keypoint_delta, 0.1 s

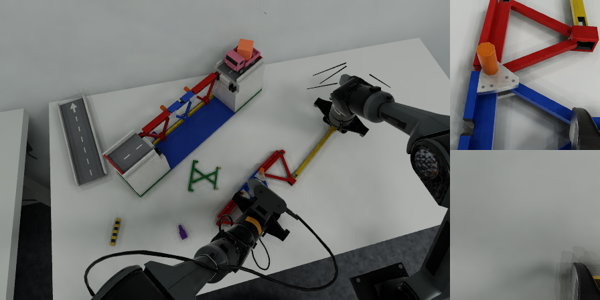R 306 719 419, 22 94 25, 76 0 -65, 17. L 115 719 200, 51 62 59, 76 0 -65, 20. Camera 740, 0 90 43, 100 0 0

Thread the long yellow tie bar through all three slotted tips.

R510501511511502489489502507 L500500500491500508509500492
